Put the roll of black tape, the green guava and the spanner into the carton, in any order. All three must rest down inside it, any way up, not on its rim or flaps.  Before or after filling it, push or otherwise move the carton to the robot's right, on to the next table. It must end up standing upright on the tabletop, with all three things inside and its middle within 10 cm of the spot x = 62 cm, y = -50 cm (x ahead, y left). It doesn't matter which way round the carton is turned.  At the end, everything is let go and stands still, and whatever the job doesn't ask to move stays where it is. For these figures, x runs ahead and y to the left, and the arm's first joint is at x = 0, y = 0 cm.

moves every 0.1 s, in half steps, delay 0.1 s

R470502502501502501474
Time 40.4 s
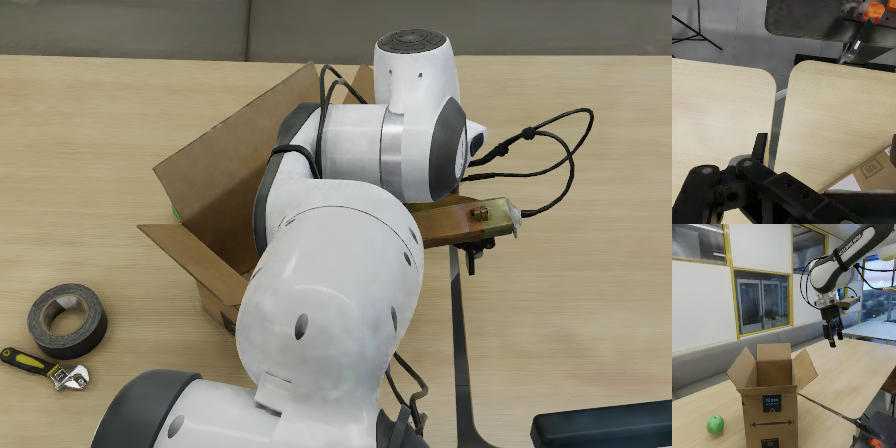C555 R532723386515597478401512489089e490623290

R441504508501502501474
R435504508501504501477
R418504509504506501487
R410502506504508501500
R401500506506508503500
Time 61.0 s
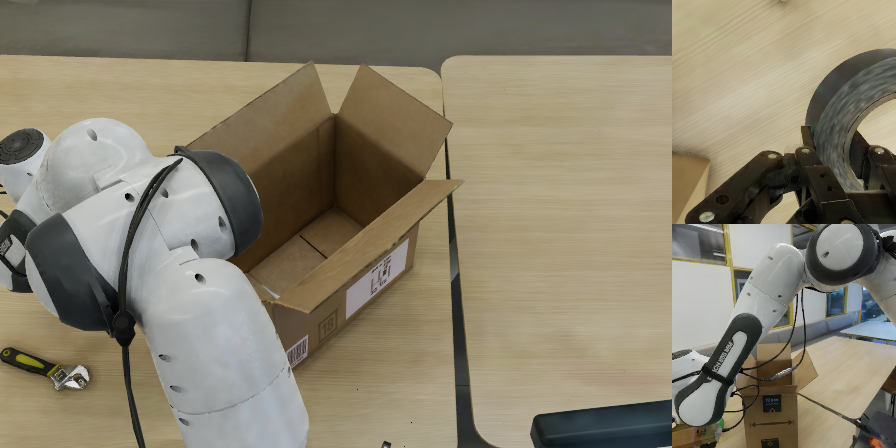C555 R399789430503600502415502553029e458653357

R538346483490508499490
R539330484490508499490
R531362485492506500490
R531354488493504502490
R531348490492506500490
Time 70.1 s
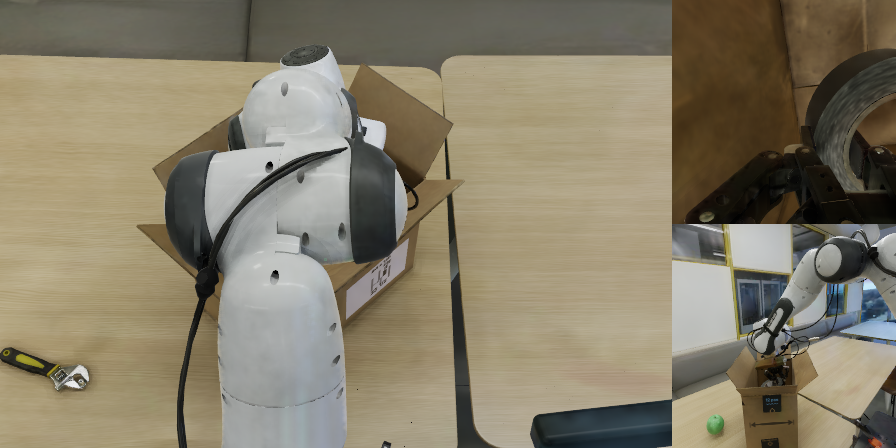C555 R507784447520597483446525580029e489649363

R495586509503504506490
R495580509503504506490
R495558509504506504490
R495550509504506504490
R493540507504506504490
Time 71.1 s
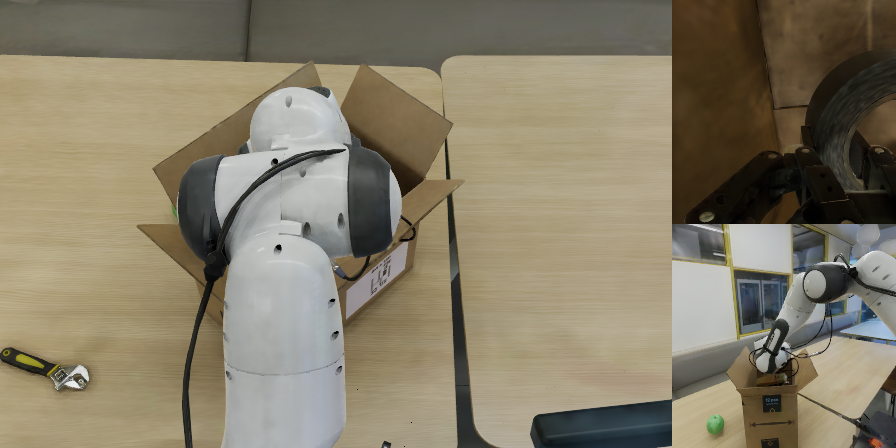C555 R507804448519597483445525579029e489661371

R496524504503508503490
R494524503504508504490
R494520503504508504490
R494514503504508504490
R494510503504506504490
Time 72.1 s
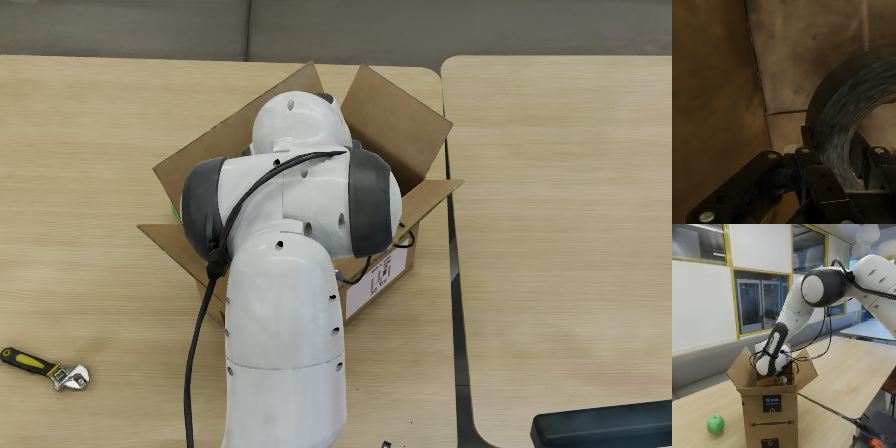C555 R507808449518597484446523581029e489664373

R497504497
R497504497
R497504497
R497504497500500500523
R497504497500500500523
R497504497500500500523
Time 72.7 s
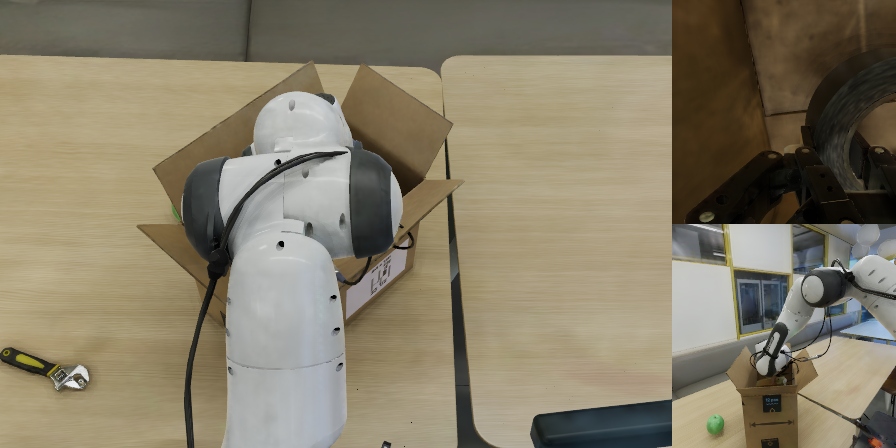C555 R507808449517597484447523582033e489664373

R498502496500500500514
R501498496499500499505
R503496497
R503494497
R503494497
R503494497
R503494497
R503494497
R503494497
R503458497
R503422497
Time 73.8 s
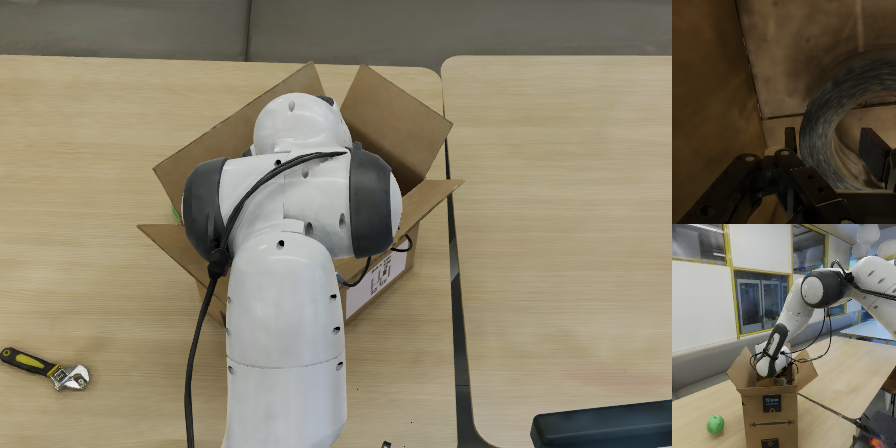C555 R506809449517597484447522582052e489663373

R501376496
R498346493
R497330486
R496326480
R496328477499490501500
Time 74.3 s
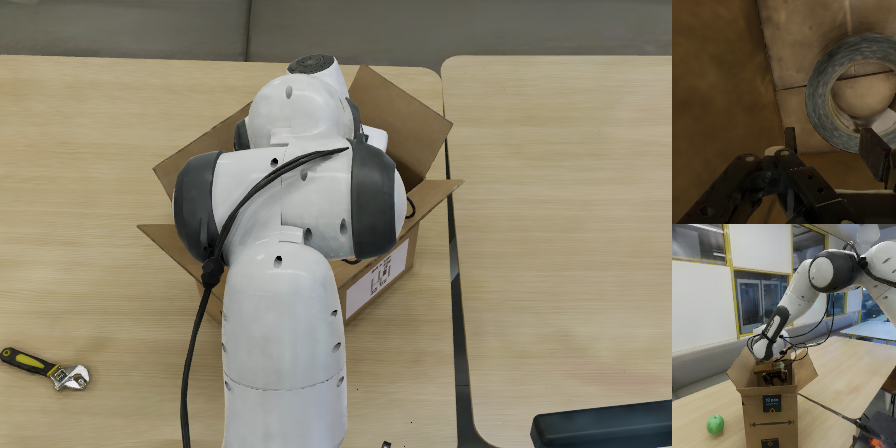C555 R507786451517597484449523583052e489653365

R496334477497486503500
R495338476496472504500
R494340478493460504500
R459362473492454506500
R425382469493454504500
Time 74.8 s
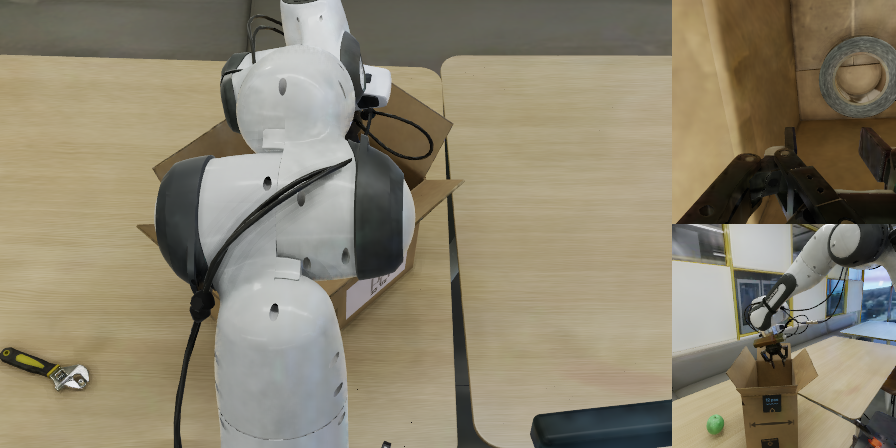C555 R507755450518597484439523576052e489639352

R405420469493450504500
R401450468493448504500
R431476471493458502500
R440488471494460500500
R438490473494460500500
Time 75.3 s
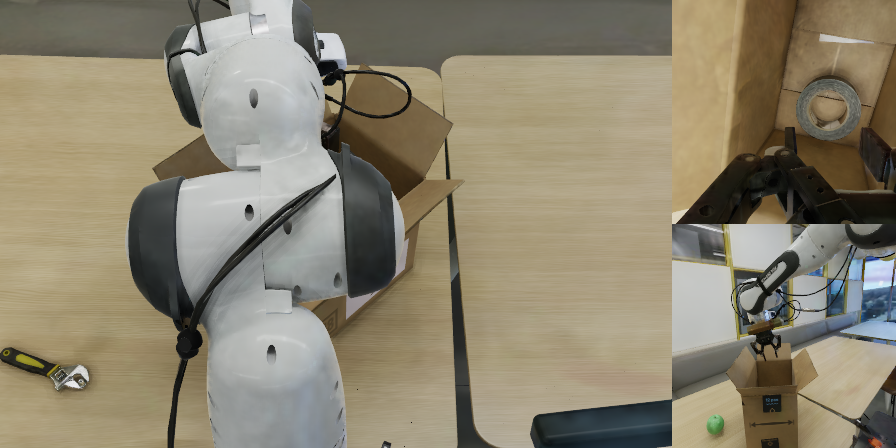C555 R489740446517597485420523556052e486633343

R435490473494460500500
R427488473494460500500
R423488472494460500500
R420490472497460500500
R440492477497468500500
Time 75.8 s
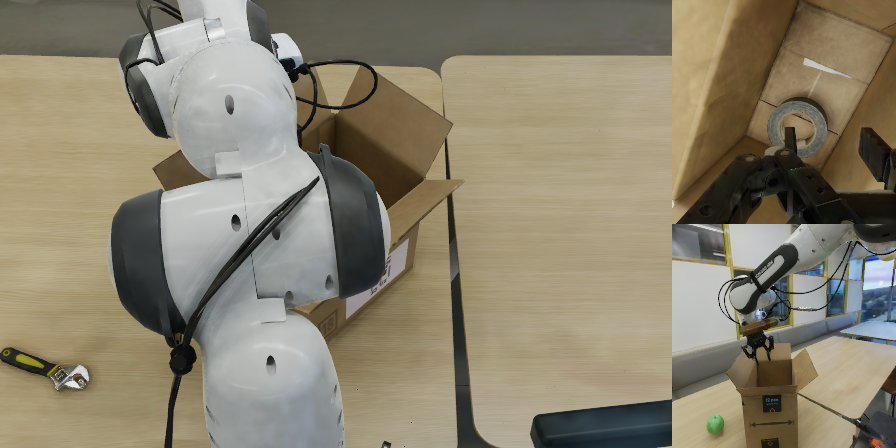C555 R474739442518597486410522537052e483632341

R440494477499470499500
R437496477497468500500
R425496474497466500500
R438496478499470499500
R435496475499470499500
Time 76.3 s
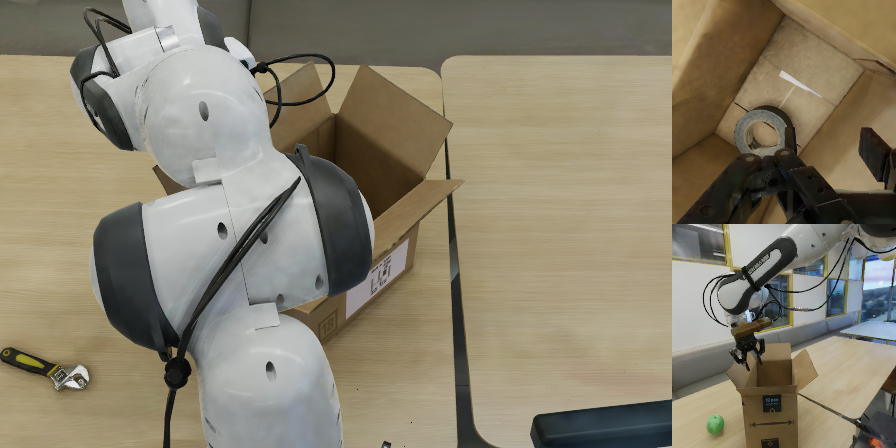C555 R460738438518597487404521520052e480631339

R434498477496468499500
R425500474496464499500
R440500480497470500500
R437504482497468500500
R434510483497466500500
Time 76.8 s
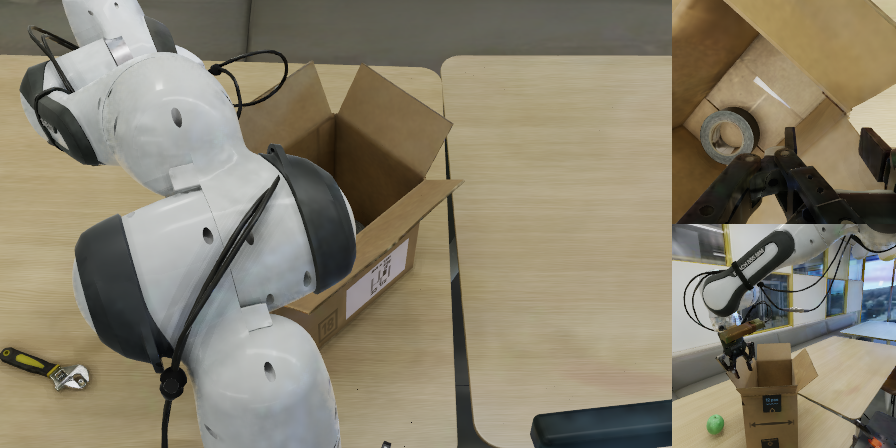C555 R445738433519597488402519503052e477631338

R424516482497464500500
R436518487497470500500
R434526488497468500500
R433534490497466500500
R425538490497462500500
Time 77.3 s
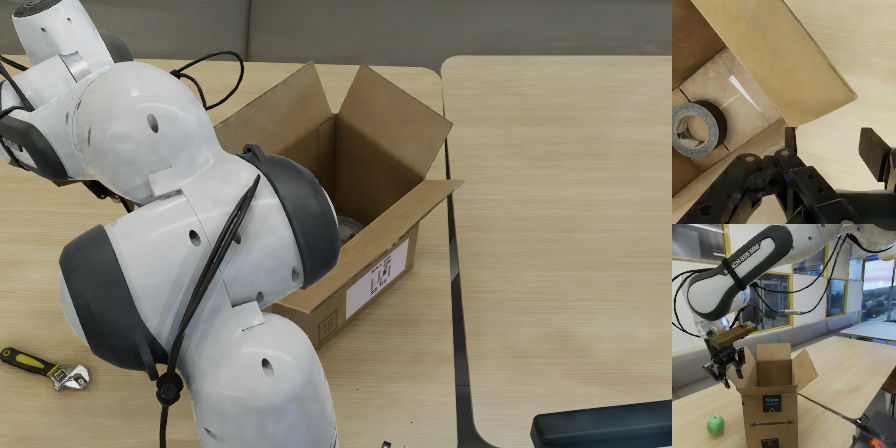C555 R432740427519597488403518486052e474632338

R433534498499468501500
R431540501500468503500
R428546501500466503500
R422554499499464504500
R435546502500468503500
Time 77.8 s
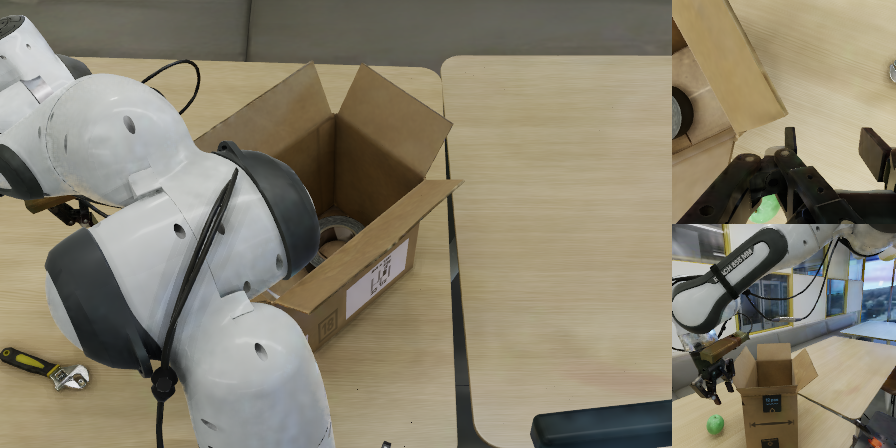C555 R420746422520597488407516468052e471634340

R435552502500466506500
R434556501500462506500
R432560500500460506500
R429568494499460504500
R428574493499458504500
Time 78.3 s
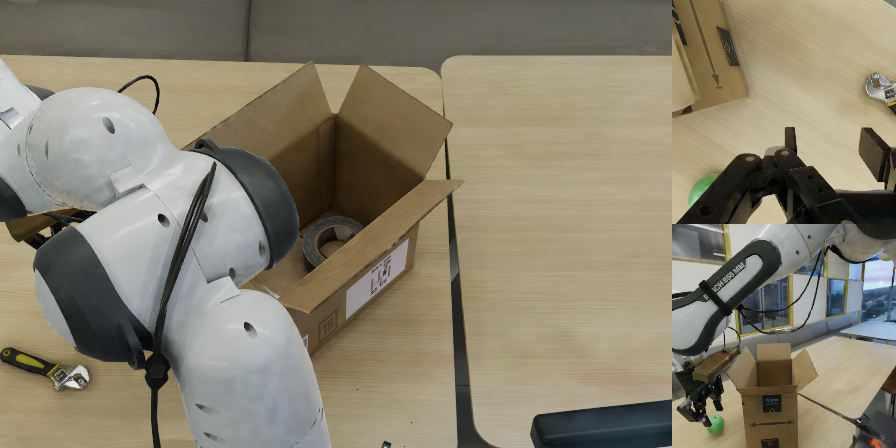C555 R408754418520597490414513450052e467637343

R428576493497458506500
R430580493497458506500
R433584493499458507500
R435586494499458507500
R448566500500468506500
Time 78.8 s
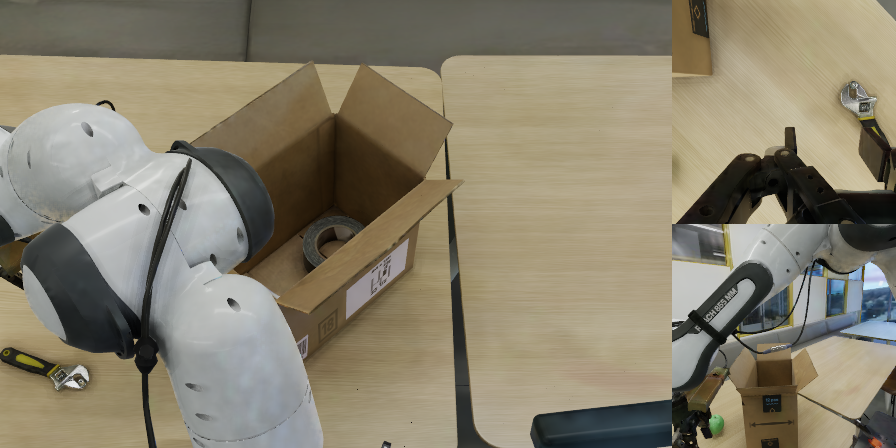C555 R398767412520598491428509431052e461643348

R450568500497470506500
R449572499499468507500
R445582495499464507500
R452574496500468506500
R450580495499468507500
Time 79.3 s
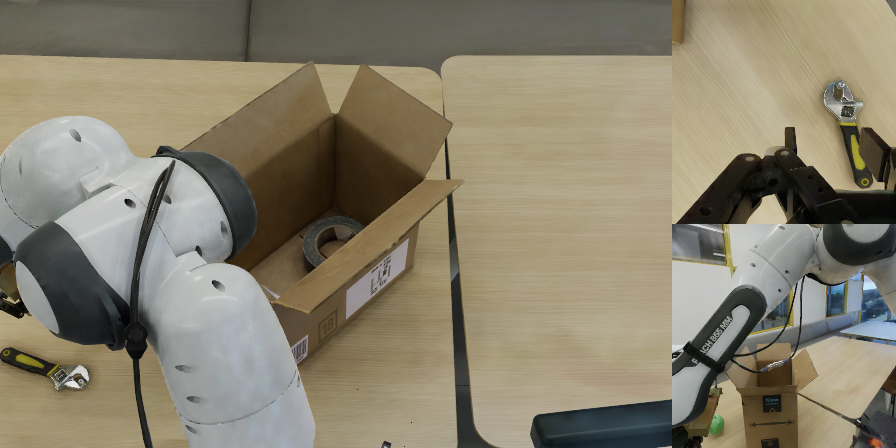C555 R391779409520598492441505419052e457649353

R449582493499468507500
R449588493499466507500
R453578495499470507500
R456572497499472507500
R459564500500476506500
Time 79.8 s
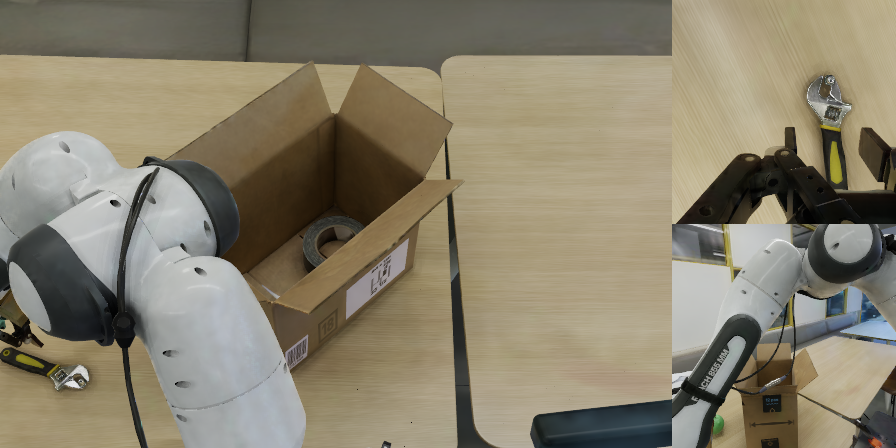C555 R385793404519598493455502411052e452656357

R463556501500478506500
R465550503500480506500
R469544504500482506500
R470538505503484506500
R472532507503486506500
